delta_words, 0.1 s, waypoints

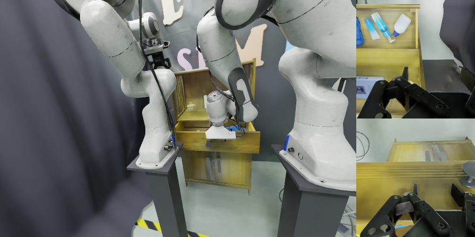R 204 403 716, 17 88 45, -94 1 33, 60. L -107 -23 942, 4 99 14, -95 0 30, 88. Camera 348, -4 30 95, 99 14 0

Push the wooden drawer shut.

R right 32 up 3 away 76 tipnear 4 ccw 2 tipleft 2 close 1 L tipaway 0
